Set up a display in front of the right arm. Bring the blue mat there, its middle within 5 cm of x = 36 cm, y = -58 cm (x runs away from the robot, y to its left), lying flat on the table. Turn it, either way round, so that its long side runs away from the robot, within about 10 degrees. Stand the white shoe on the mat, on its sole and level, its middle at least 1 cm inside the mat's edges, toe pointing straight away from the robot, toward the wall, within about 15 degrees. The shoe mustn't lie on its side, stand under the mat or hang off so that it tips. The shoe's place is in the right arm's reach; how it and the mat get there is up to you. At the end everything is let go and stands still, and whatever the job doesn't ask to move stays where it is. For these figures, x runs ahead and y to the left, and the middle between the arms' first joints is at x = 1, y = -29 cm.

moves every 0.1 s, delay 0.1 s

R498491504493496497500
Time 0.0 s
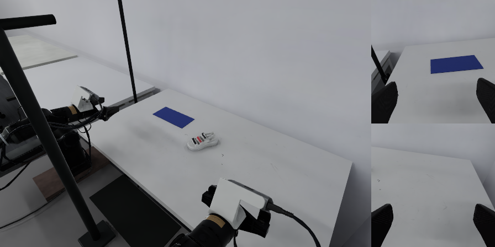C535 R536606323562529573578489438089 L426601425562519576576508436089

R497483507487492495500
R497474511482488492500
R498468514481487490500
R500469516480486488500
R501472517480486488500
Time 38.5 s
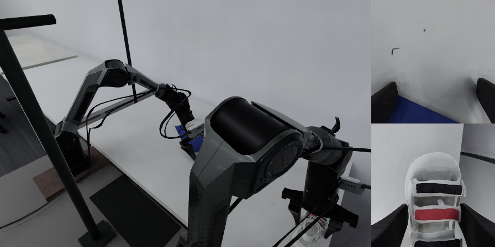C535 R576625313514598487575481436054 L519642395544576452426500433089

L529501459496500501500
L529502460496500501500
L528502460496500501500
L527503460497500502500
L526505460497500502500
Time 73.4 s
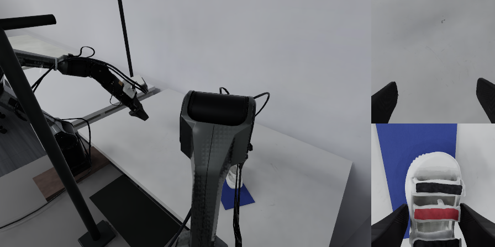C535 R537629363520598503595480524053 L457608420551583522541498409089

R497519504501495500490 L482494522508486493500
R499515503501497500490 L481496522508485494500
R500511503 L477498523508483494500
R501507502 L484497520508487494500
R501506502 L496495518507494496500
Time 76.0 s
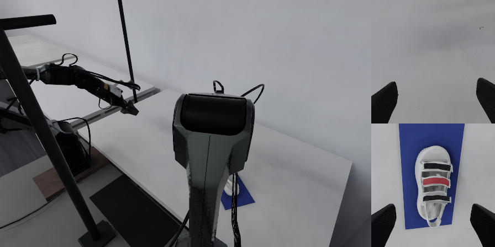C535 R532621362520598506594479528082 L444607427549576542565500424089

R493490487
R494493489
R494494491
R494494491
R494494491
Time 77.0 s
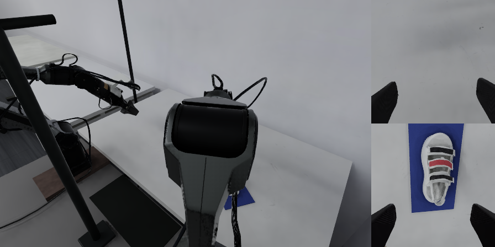C535 R530615356520598507594479527082 L444607427549576542565500424089

R497501498
R497501498
R497500498
hold
hold
hold
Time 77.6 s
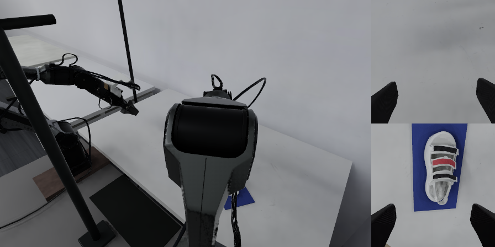C535 R530615356519598505594480528082 L444607427549576542565500424089

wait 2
R497499503500492501507
R493499505499484501507
R490500507498478502500
R489502508498476503500
R488504508498476503500
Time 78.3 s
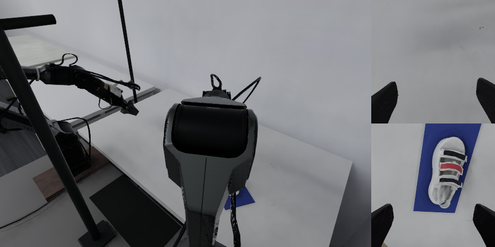C535 R527616356517598506588483544088 L444607427549576542565500424089

R488505509498476503500
R488507509498477503500
R488508510498476504500
R488508511498476504500
R488509512499476504500
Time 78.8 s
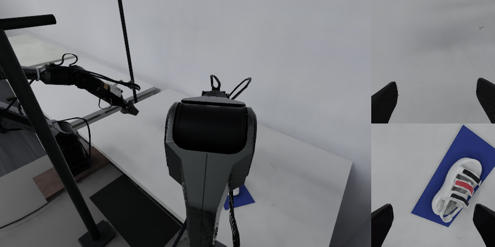C535 R523618358509599506569489572088 L444607427549576542565500424089

R488509512499477504500
R487509512499477505500
R487510511499477505500
R487510511499476505500
R486510510500477505500
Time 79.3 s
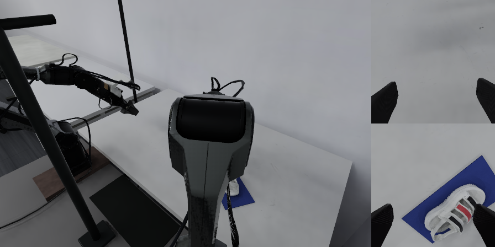C535 R518621360502600504542495591088 L444607427549576542565500424089

R487509509500479505500
R490508508500485504500
R492508507500488504500
R493508506500490504500
R492508506499491504500
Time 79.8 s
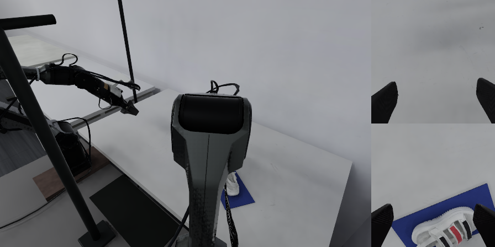C535 R515624362496600503517498599088 L444607427549576542565500424089

R492508505499491504500
R493507505499493503500
R494505504500495503500
R496503504
R496501504
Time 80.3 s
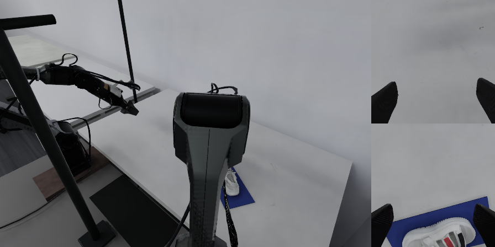C535 R513627363494600501506499600088 L444607427549576542565500424089

R496501503
R497501503
R497501503
R497501503
R498500502
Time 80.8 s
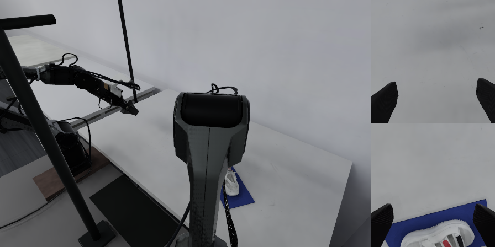C535 R513627363492600501505499600088 L444607427549576542565500424089

hold
hold
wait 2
R499512500
R498526500499501500500
R498534499
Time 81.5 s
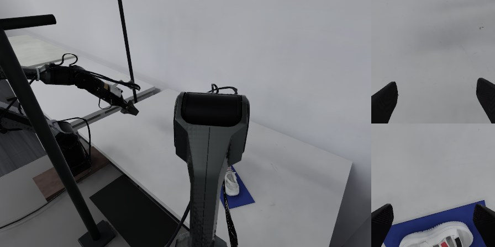C535 R512629364492600502506499600088 L444607427549576542565500424089

R499536497
R499529496
R499522495
R500517495
R500515495
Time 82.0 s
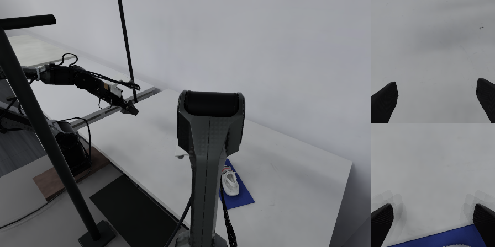C535 R512640365492600502506499600088 L444607427549576542565500424089

R500513493
R499512491498500500500
R507510494
R515509494498500498500
R522508498
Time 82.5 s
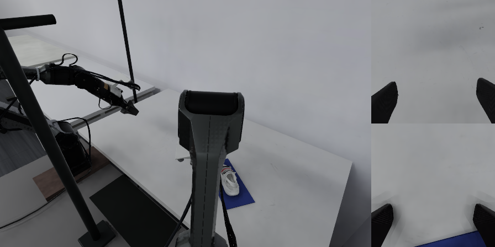C535 R512643365491600502507498600088 L444607427549576542565500424089

R529507501498499498500
R534508504498499497500
R535510505498498497500
R536511505498498497500
R538508504498498496500
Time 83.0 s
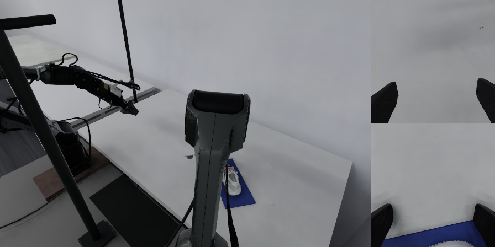C535 R519643368491600502509499600088 L444607427549576542565500424089

R549509506498500495500
R551508507499502496500
R561508506498508495500
R563508506499513496500
R547511498498517497500
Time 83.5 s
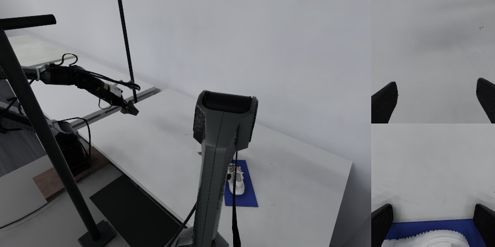C535 R531643372492600502515499599088 L444607427549576542565500424089

R538512495497519498500
R543511492497522498500
R548507492498527498500
R544506488498525498500
R539508486497522499500
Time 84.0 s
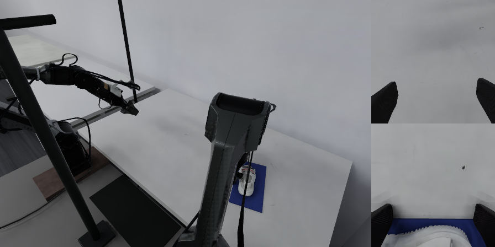C535 R544643373493600504542500591088 L444607427549576542565500424089

R528505487497515499500
R535504484497517498500
R535505484498519499500
R529507483497515499500
R518508486497509499500
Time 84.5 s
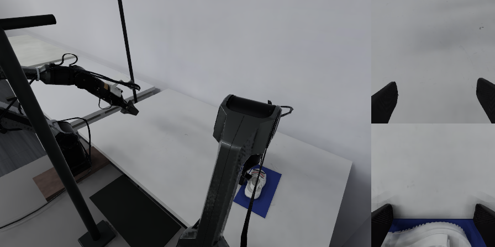C535 R553643371494600505560500580088 L444607427549576542565501424089

R514506485497506499500
R513506483497504499500
R514505481497504500500
R513505481496504500500
R512504480496503500500
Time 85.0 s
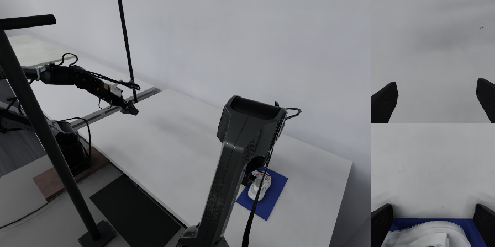C535 R557643369494600505565500576088 L444607427549576542565501424089

R511504481496503500500
R510505483497502500500
R507505484497501500500
R505505486497500500500
R504505487497500500500
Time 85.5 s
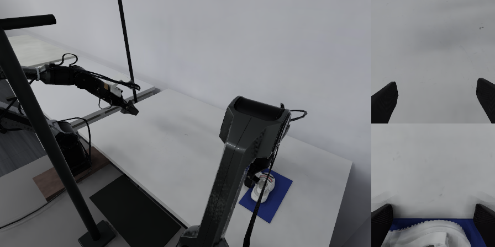C535 R560643368495600505567500574088 L444607427549576542565501424089

R504505487497500499500
R500500500500500500500
hold
hold
R501501498
R501501498
R501501498
R501500498
R500501498
R501501498
R501500498
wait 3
R499493500
R497487501
R494469501
R492452502
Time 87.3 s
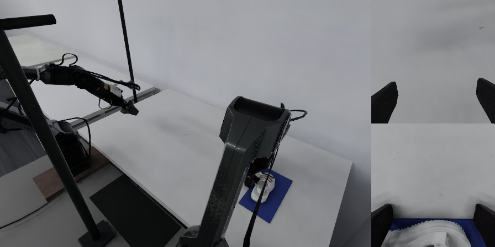C535 R559642367494600504567501574088 L444607427549576542565501424089

R492436500502500498500
R493427497504500497500
R494430491507500495500
R495434487510500493500
R497455490508501495500
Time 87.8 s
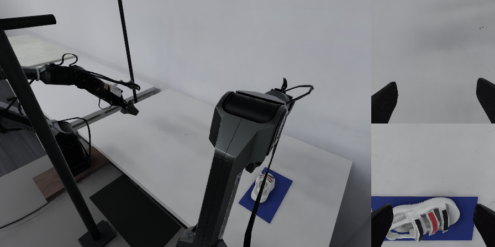C535 R557621367497600508567496574088 L444607427549576542565501424089

R498476492504501497500
R498490495
R498494496
R499494497
R499493497
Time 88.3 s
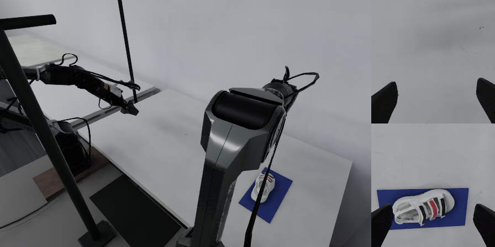C535 R556613365500599513567491574088 L444607427549576542565501424089

R500494498
R500497499
hold
hold
hold
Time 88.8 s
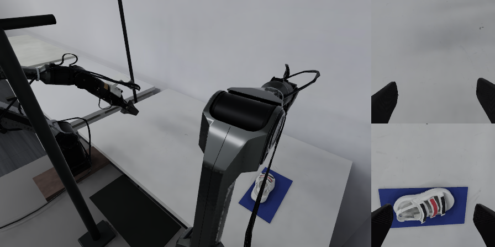C535 R556612365500599513567490574088 L444607427549576542565501424089

hold
hold
hold
hold
hold
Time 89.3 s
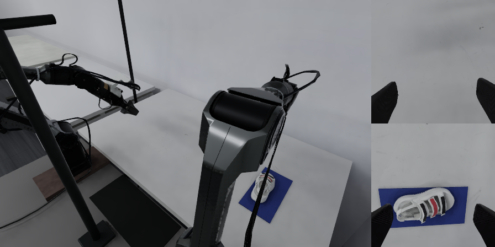C535 R556612365500599513567490574088 L444607427549576542565501424089

hold
hold
hold
hold
hold
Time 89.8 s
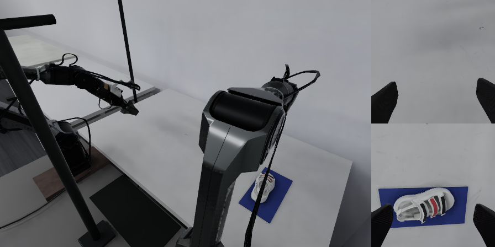C535 R556612365500599513567490574088 L444607427549576542565501424089

done
